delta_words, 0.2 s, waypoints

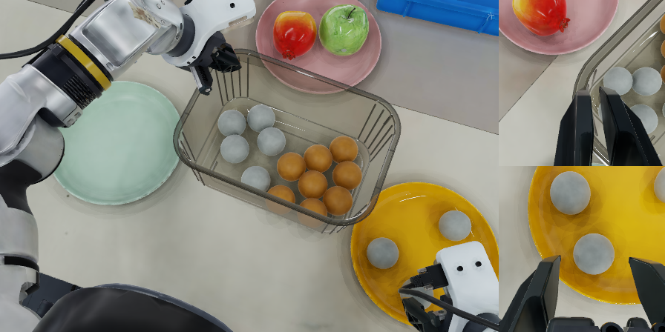R 213 631 80, -17 86 48, 97 5 25, 52. L -17 573 373, 56 80 21, 37 -1 -93, 7. Camera 695, 0 93 37, 100 0 0

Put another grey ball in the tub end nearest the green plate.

R right 1 down 1 near 1 tipaway 0 open 1 L right 0 tipaway 0 close 7
